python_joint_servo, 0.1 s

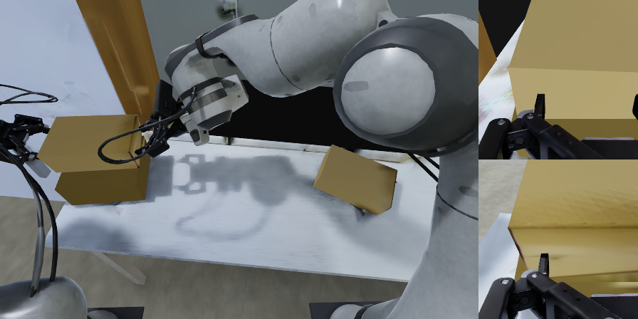R joints 19 34 24 -106 82 142 53, 472 260 171, -10 87 -49, 99 11 0, 88. L joints 15 30 32 -111 -54 81 -25, 452 485 176, 10 -87 -49, -99 -12 0, 88. Camera -6 3 711, 61 -5 -79, -2 -100 4
right.servo_j([0.335, 0.585, 0.420, -1.855, 1.440, 2.484, 0.920])
right.gripper.move(0.088)
left.servo_j([0.264, 0.518, 0.565, -1.932, -0.946, 1.411, -0.440])
left.gripper.move(0.088)

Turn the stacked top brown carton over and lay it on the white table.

right.servo_j([0.342, 0.591, 0.430, -1.834, 1.451, 2.484, 0.921])
right.gripper.move(0.087)
left.servo_j([0.256, 0.513, 0.555, -1.941, -0.943, 1.392, -0.437])
